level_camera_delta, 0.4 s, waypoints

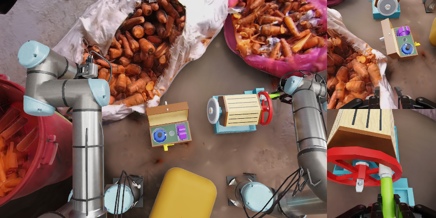R 570 1103 340, -48 88 -4, -8 0 100, 21. L -237 848 291, 35 94 1, 2 0 -100, 28. Camera 1256, 1 97 24, 100 -1 0

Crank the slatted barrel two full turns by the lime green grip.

R501568489500500500479 L500500500500500500499
